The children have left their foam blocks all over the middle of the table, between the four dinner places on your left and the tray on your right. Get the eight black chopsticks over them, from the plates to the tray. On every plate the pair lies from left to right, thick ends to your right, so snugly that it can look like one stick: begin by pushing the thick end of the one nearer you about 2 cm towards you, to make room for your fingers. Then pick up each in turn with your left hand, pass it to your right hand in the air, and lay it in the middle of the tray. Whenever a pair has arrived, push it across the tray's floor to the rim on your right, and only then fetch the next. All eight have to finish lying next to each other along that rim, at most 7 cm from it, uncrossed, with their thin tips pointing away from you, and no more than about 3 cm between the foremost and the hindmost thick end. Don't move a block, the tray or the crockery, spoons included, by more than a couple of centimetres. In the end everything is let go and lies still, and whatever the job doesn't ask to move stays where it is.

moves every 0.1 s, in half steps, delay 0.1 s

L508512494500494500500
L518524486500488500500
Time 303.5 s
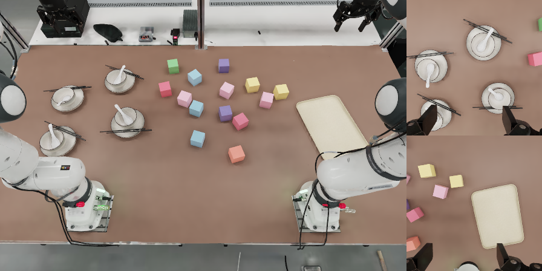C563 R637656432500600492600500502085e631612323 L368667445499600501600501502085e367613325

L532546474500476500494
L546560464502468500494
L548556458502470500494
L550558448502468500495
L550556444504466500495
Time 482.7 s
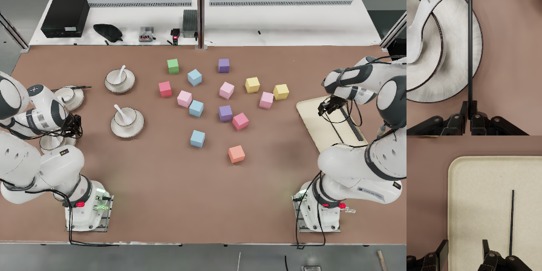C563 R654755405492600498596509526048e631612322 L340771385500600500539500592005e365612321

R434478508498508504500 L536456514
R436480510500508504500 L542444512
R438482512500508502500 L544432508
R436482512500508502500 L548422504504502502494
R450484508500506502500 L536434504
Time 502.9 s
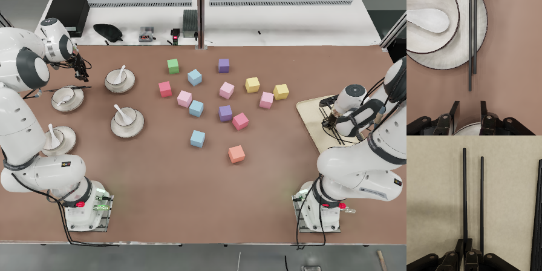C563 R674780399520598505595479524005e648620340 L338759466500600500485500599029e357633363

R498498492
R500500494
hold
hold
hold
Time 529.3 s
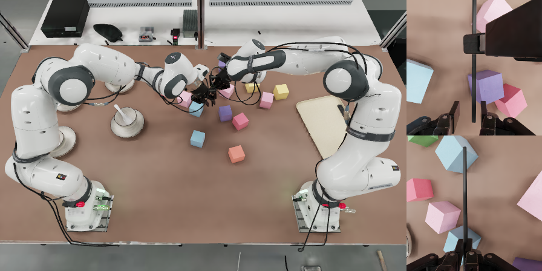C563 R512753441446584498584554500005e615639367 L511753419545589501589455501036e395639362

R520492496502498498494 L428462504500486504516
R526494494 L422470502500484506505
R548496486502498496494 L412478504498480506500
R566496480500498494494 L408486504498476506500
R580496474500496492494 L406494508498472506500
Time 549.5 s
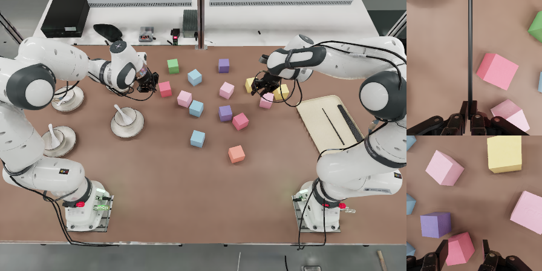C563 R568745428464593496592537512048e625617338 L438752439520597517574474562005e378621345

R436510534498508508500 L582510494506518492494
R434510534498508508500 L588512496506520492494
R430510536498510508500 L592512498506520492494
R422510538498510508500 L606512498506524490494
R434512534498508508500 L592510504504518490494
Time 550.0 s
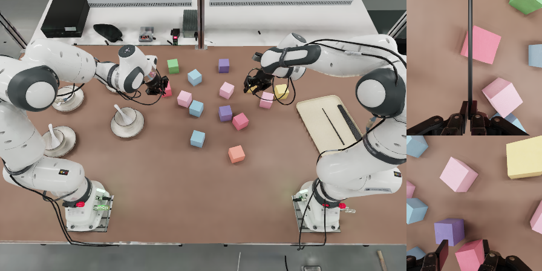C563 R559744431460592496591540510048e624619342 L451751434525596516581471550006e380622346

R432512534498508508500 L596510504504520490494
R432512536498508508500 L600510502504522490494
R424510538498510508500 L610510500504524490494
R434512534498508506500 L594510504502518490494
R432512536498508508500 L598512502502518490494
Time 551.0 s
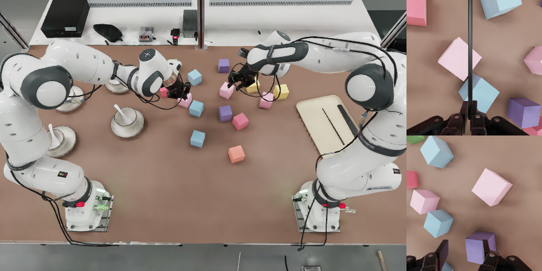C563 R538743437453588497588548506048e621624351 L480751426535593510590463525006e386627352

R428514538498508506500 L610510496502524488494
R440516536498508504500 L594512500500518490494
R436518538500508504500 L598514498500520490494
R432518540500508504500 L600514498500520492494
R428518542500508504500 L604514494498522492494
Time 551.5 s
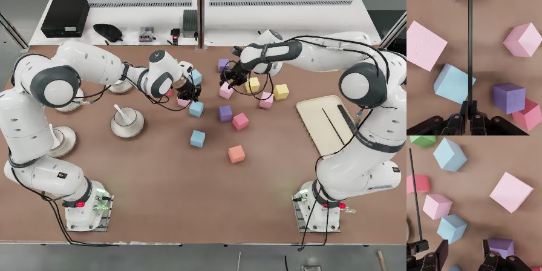C563 R527741439449586497586551504048e619628355 L494751423541591507590459512006e390631356

R424526542500508504500 L600514496498522492494
R428536542500508504500 L588514500500518494494
R440540540500508502500 L568514506500514494494
R452548534500506500500 L546516512500508498494
R464550532500506498500 L530514514
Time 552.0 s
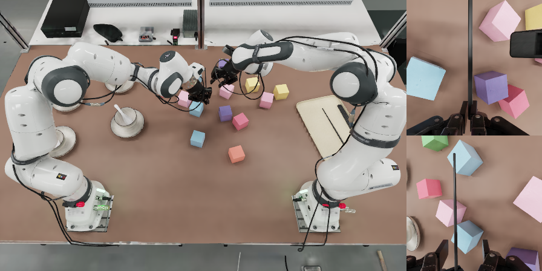C563 R516742442445583498583555502048e615632360 L507751419545589501589455503006e394636360

R470550528500506496500 L522514516
R478544526500506496500 L518512516
R480540524502506496500 L518512514
R482538524502504496500 L518514514
R482540524502504496500 L516514512
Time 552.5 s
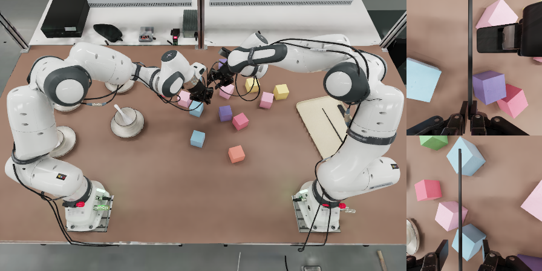C563 R512746442444583498583556502048e613636363 L508751420545589500589455501006e394637361

R482540524502504496500 L514512510
R484540524502506496500 L508508506
R486536522502506496500 L502502504
R488532522502506496500 L498498502
R492526522502506496500 L494494500
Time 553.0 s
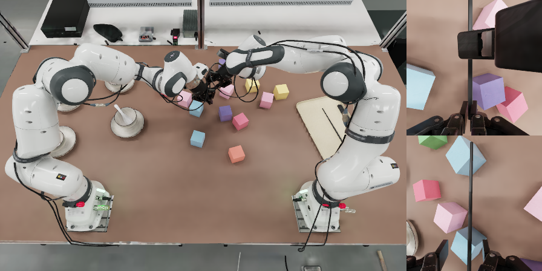C563 R510749443444583498583556502048e612638364 L511754421545589500589455501006e396640363

R492524522500504496500 L494494498
R494524520500504496500 L494494498
R494524520500504496500 L494496498
R494524516 L494496498
R494518512 L494496498
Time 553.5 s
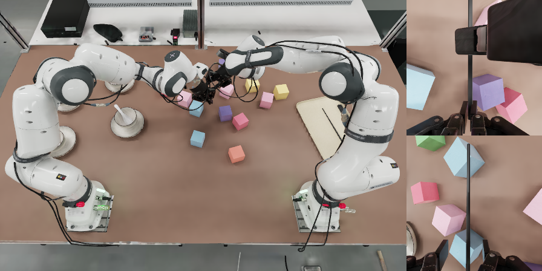C563 R510750444445584499584555501048e611639365 L511754421545589500589455501006e396641363

R494510508 L494494496
R498500504 L494496496
R500494500 L494496496
R502492498 L494500496
R504494496 L494502496
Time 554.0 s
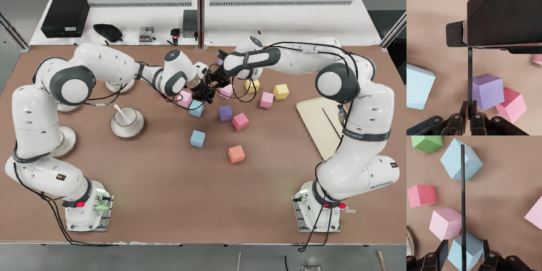C563 R509753446445584499584555500048e610641367 L511753422545589500589455501006e396640363

R504496496 L496502496
R504496494 L498502498
R504496494
R504496494
R504496494
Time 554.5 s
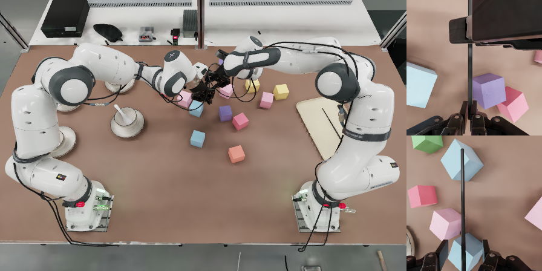C563 R509752446445584499584555500048e610641367 L510753421545590500590455501006e396640362

R504496494
R504496494
R504496494
R504498494
R504500494
R504502496
hold
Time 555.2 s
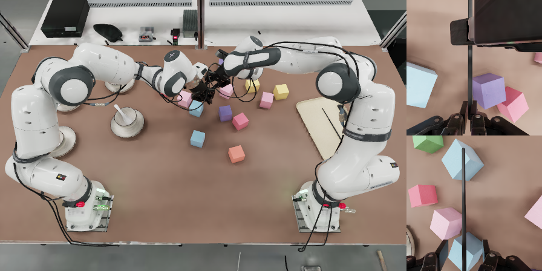C563 R509752445446584499584554501048e610641367 L510753421545590500590455501006e396640362

hold
hold
R502500502500500500460
R502500502500500500460
R502500502500500500460
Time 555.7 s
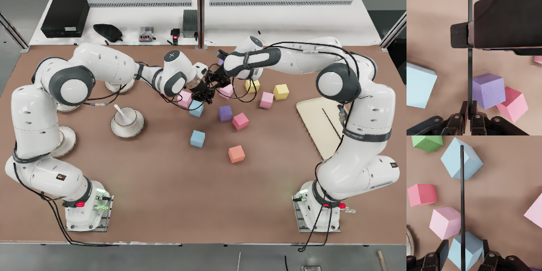C563 R509752445446584499584554501040e610641366 L510753421545589500589455501006e396640362

R502500502500500500467
R502500502500500500482
R502500502500500500491
R502500502500500500494
R502500502500500500494
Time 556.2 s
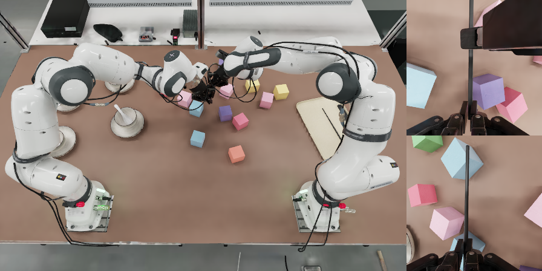C563 R509752445446584499584554500006e610640366 L510753421545589501589455501006e396640362

R502500502500500500494
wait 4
L498500498500500500540
L498500498500500500540
L490488498500500500540
L486474498500500500540
R512500490500498498494 L464456498500502498530
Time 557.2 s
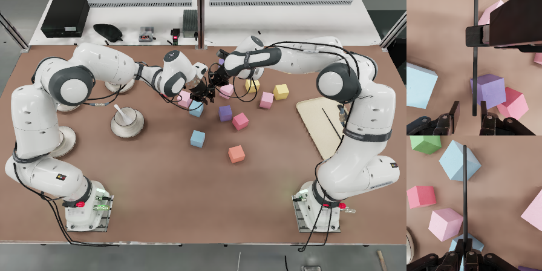C563 R510752446446584500584554499005e611640366 L510753421545589501589455501036e395639362

R528500482500496496494 L444440494500502498518
R530500482500496496494 L446448488500504500506
R554500476502494492494 L434454486
R572498470502494490494 L430458480500506502500
R588498464500492486494 L426460478498506500500
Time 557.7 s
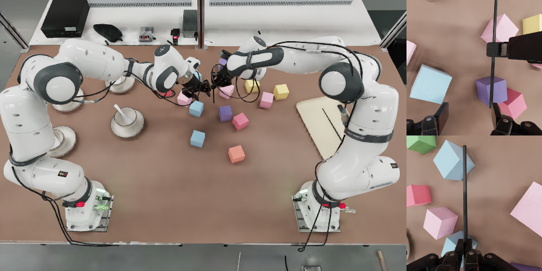C563 R515753445448585500585552500005e613638365 L501746423545589502589455503059e388633359

R598498460500492486494 L426462480498506500500
R600498460500492484494 L428464482500508500500
R600498458502492484494 L434464484500508500500
R578498464502494488494 L452470484500508500500
R576498464502492488494 L464474484500506500500
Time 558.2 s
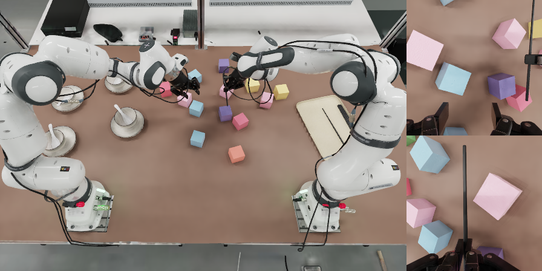C563 R532753440455589498589545502005e617631359 L488741423546589501589454503059e381627354

R580498464502492488494 L476476484500506500500
R588498464502492486494 L480476484500506500500
R574498470502492488494 L486478486500508500500
R576496468502492488494 L492480488502508500500
R578496466502492488494 L498482490502508498500
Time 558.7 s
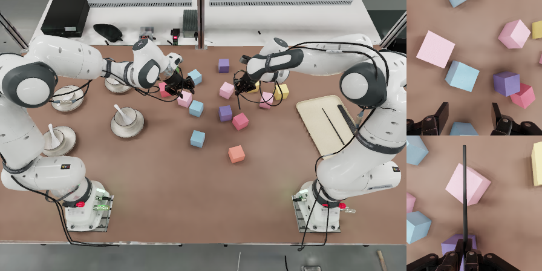C563 R547754435462592498592539505005e620626353 L482739422545589501589455504059e378624350

R588496464502492486494 L502484490500506498500
R574496470502492488494 L504486490500506498500
R576494470502492488494 L506486492500506498500
R578494468502492488494 L504486494
R586496466502490486494 L502488496
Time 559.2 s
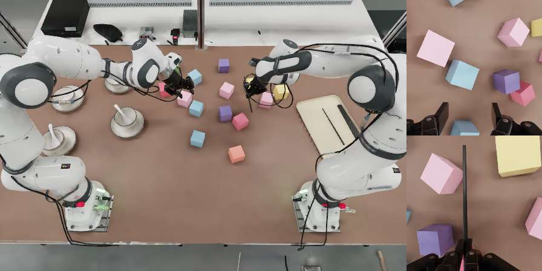C563 R562754431468595497595532507005e622622347 L482738421545589501589455502059e378623349

R572494472502492488494 L500492498
R574494472502492488494
R576494470504492488494
R586494468504490488494
R570494472502492490494 L502504502
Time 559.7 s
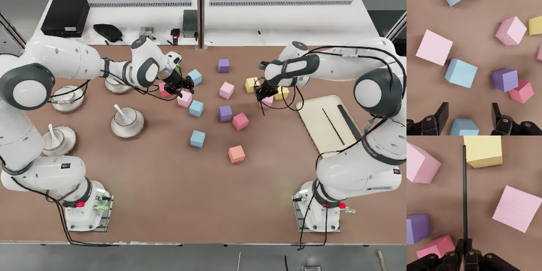C563 R577755426475597497596525510005e624618341 L482736421545589500589455501059e378623348

R574492472502492488494 L502504502
R576492472504490488494 L502504500
R584494470504490486494 L502504500
R570492474504492490494 L502504502
R572492474504492488494
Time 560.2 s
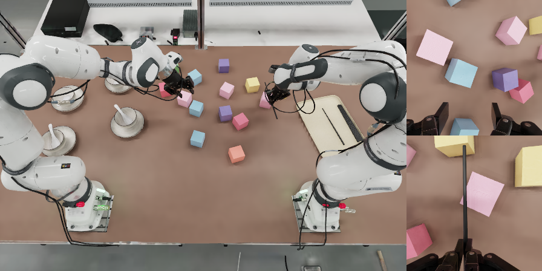C563 R592755422483598497598518512005e625616335 L482737421545589500589455501059e378623348

R576492474504490488494 L502502502
R586494474504490486494 L502502502
R570492478504492490494 L502502502
R572492478504492490494 L502502502
R574492478506490488494 L502502502
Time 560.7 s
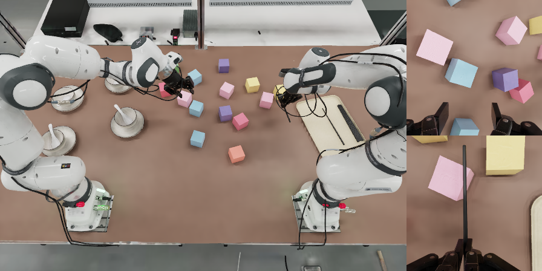C563 R606756417490599497598511515005e626614329 L482737421545589500589455501059e378623348

R584494476506490486494 L502502502
R568494482506492490494 L502502502
R572492482506492490494 L502502502
R576492482506490488494 L502502502
R586494480508490488494
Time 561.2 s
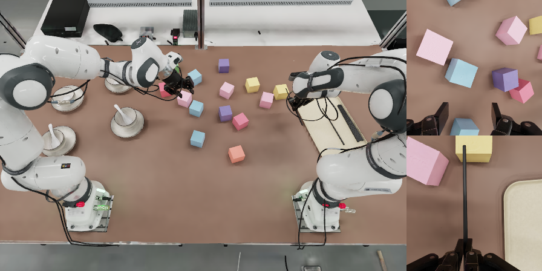C563 R621756412497600497598504517005e627613325 L482737421545589500589455501059e378623348

R570494484508492490494
R572494484508492490494
R574494482508490488494 L502500504
R584494482508490486494 L502498504
R568492486506490490494 L502498504
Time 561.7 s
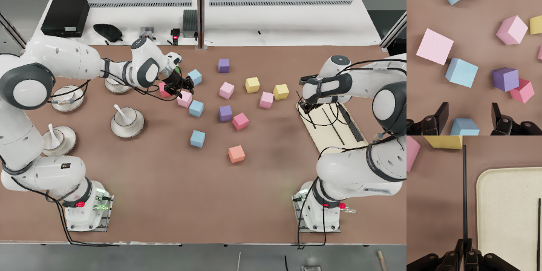C563 R636757408504600499598496520005e628612321 L482737420545589500589455501059e378623348

R570500486506492490494 L504498504
R572506486508490490494 L504498502
R582514484508490488494 L504498502
R566514486506492490494
R562526488506494492494
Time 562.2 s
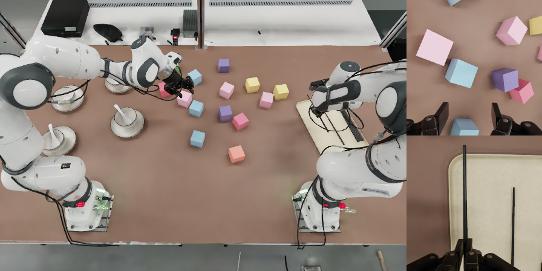C563 R651758403511599501597489523005e630611320 L482737421545589500589455501059e378623348

R560538492506494492494
R564552492506496492494
R548552496
R546562498504500498494
R542564504
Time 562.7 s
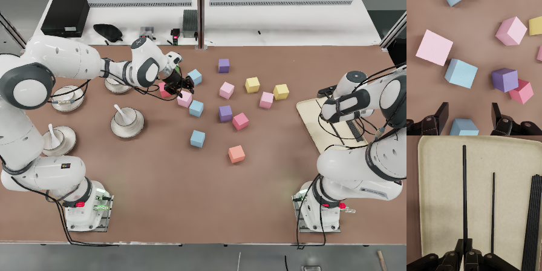C563 R664763398518598503595482525005e634612322 L482737421546589500589454501059e378623348

R542564506504500500494
R538560508502500500494
R528548516
R520542520
R514540524504500500494
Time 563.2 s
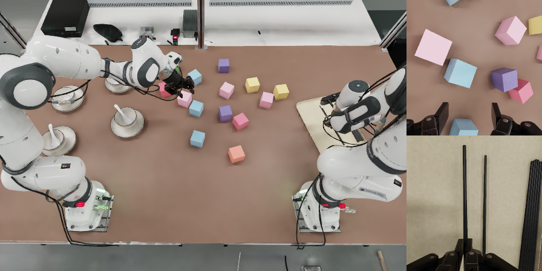C563 R671771395520598503595480525005e641614329 L482737421546589500589454501059e378623349

R512538524
R510538522
R506536522
R502530524
R498530524
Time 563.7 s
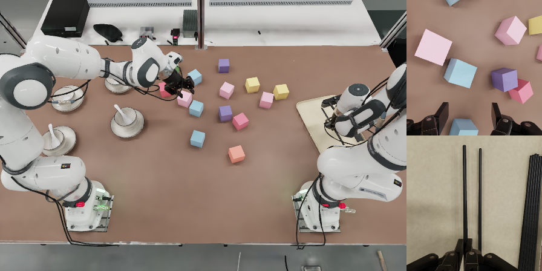C563 R674775394521598504595478524005e644616333 L482737421546589500589454501059e378623349

R494530526
R494530526
R492528526
R494524524
R494520524
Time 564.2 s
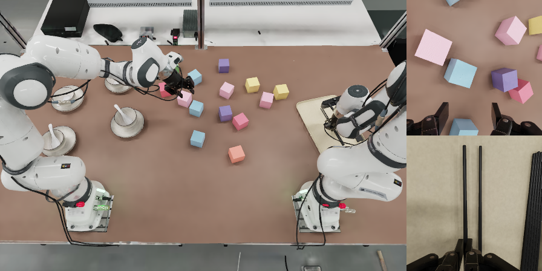C563 R675777394521598504595479524005e646617336 L482737421546589500589454501059e378623349

R494518524
R492516524
R492516524
R494516520
R496512514
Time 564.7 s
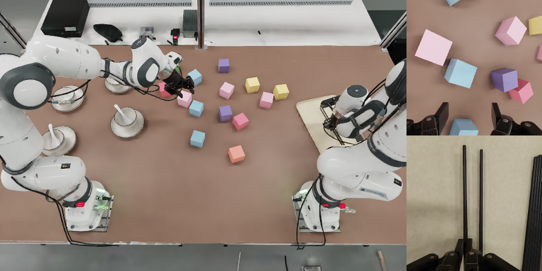C563 R674778396521598505595479525005e646618337 L482737421546589500589454501059e378623349

R500508506
hold
hold
R500494498
R500494498
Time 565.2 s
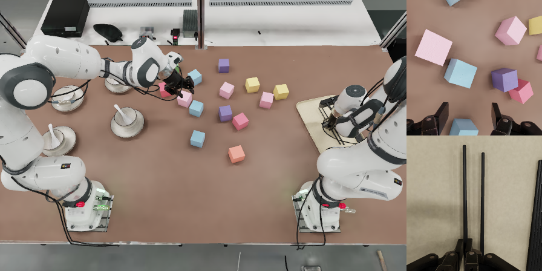C563 R674780398520598505595479525005e647620340 L482737421546589500589454501059e378623349

R498494498
R498494498
R498494498
R500494498
R500494498
R500494498
R500494498
R500494498
R500494498
R498494498
R498496496
R498498494
R498500494
R498500496
hold
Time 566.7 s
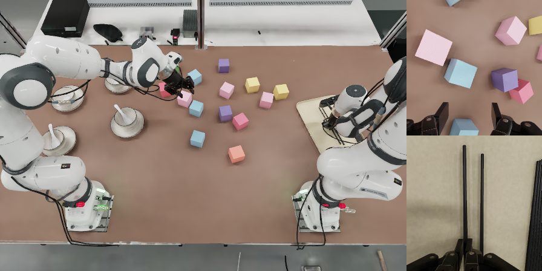C563 R674780398520598505595479525005e647619340 L482737421545589500589455501059e378623349

R500500500500500500540
R500500500500500500540
R500500500500500500540
R500500500500500500540
R500500500500500500537
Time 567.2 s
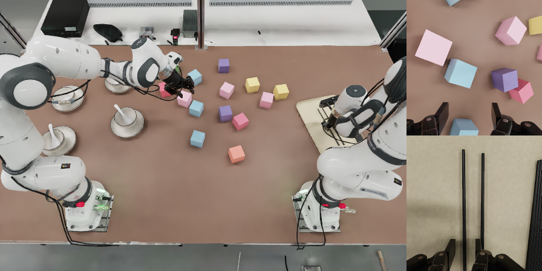C563 R674780397520598505595479525035e647619340 L482737421545589500589455501059e378623349

R500500500500500500524
R500500500500500500512
hold
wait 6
R500506500
R500512500
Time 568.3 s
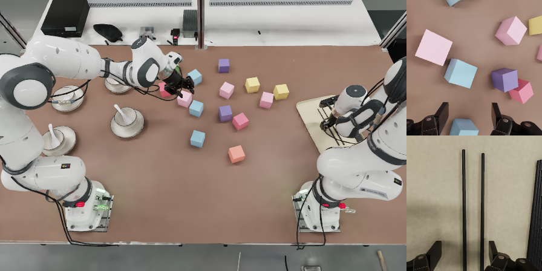C563 R674780397520598505595479525066e647619340 L482737421545589500589455501059e378623349

R502514500
R502514500
R504514502
R504514502
R504514502
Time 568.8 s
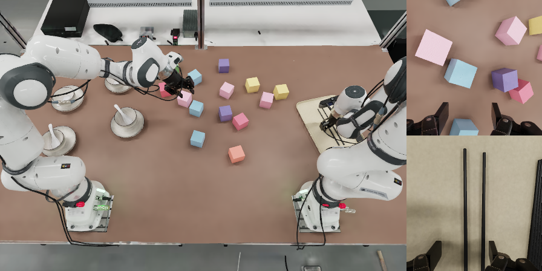C563 R674780397521598506594479525066e647619340 L482737421545589500589455501059e378623349

R502514504
R502514504
R498512506
R498512506
R500510506
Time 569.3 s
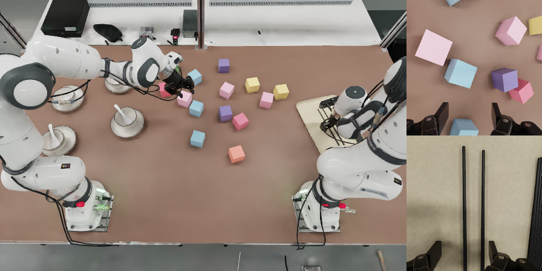C563 R674780397520598505595479525066e647620340 L482737421545589500589455501059e378623349

R502506508
R502504506
R502502504
hold
hold
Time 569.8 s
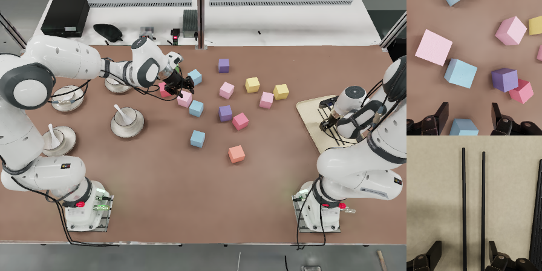C563 R674781398520598506595479525066e648620341 L482737421545589500589455501059e378623349

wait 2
R508502502
R516502506
R526502510
R532504512
R536504510
R540504506
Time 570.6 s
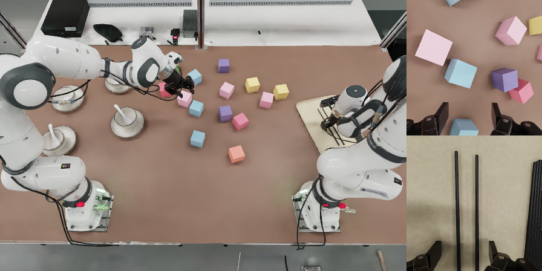C563 R676781399521598506595478524066e649621342 L482737421545589500589455501059e378623349

R542504504
R542506502
R540506502
R538506502
R538506502
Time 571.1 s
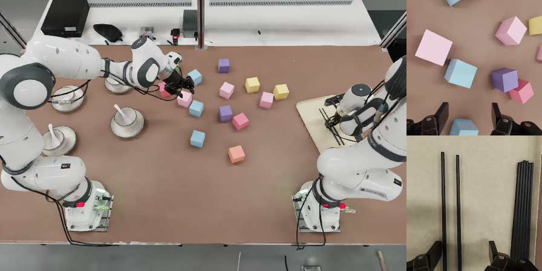C563 R683781401521598507595478524066e651622343 L482737421545589500589455501059e378623349

R538506502
R536506502
R536506502
R534506504
R534506504
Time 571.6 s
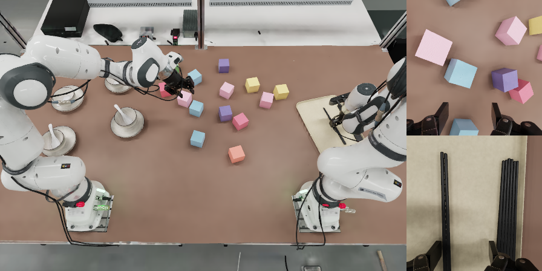C563 R689781403521597507595478524066e653623344 L482737421545589500589455501059e378623349

R536506504
R536506502
R536506502
R536506502
R536506502
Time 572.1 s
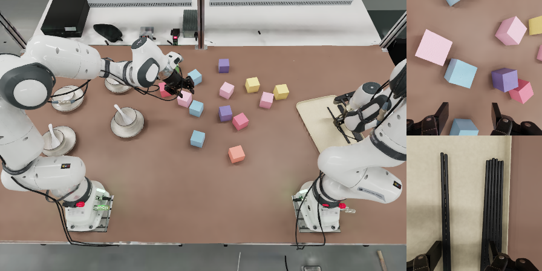C563 R695781404521597507595478524066e656624344 L482737421545589500589455501059e378623349

R536506502
R534506502
R532506500
R526506500
R524506498
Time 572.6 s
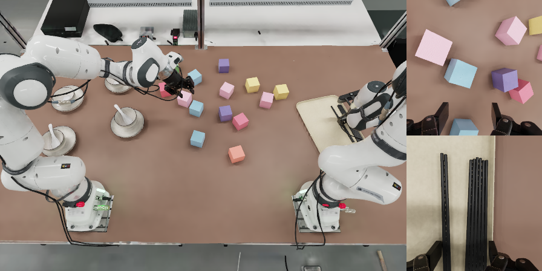C563 R700781406521597507594477524066e658625344 L482737421545589500589455501059e378623349

R522504498494500502500
R518504496494500502500
R518504496496498504500
R518502496
R514502496
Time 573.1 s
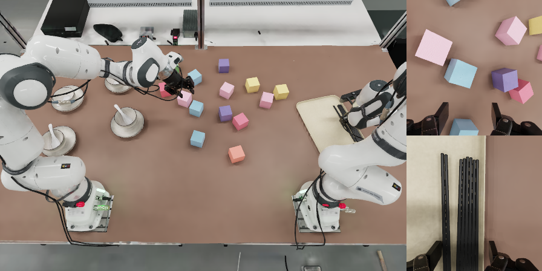C563 R703781407522597507594477524066e660626344 L482737421545589500589455501059e378623349

R512502494
R508502494
R504502494
R504502494
R504502494
